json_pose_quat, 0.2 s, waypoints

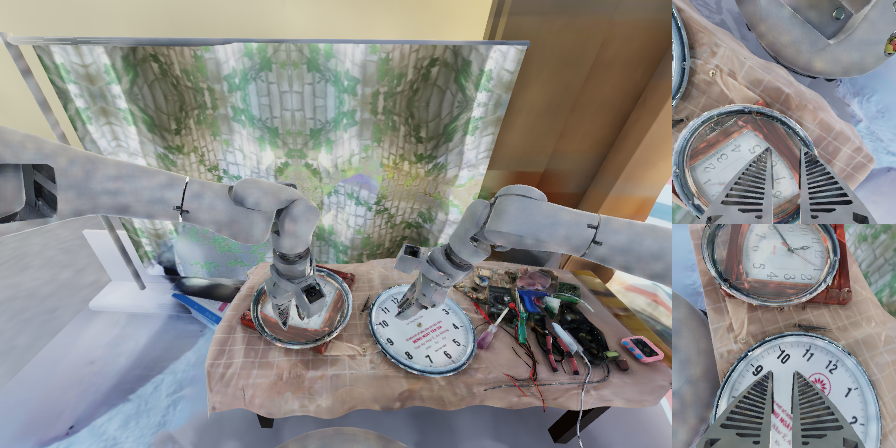R 508 -148 100, 20 29 -94, 94 -33 10, 25. L 464 127 119, 12 9 -99, -60 80 0, 36. Base. Camera 41 26 674, 84 0 -55, 0 -100 1
{"right": {"position": [0.508, -0.148, 0.100], "rotation": [0.060, -0.797, -0.577, -0.166], "gripper": 0.025}, "left": {"position": [0.464, 0.127, 0.119], "rotation": [0.073, -0.317, 0.945, 0.022], "gripper": 0.036}, "base": [0.000, 0.000, 0.000]}

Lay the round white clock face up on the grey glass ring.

{"right": {"position": [0.520, -0.186, 0.099], "rotation": [0.064, -0.839, -0.502, -0.201], "gripper": 0.026}, "left": {"position": [0.471, 0.074, 0.122], "rotation": [0.083, -0.284, 0.955, 0.016], "gripper": 0.037}}
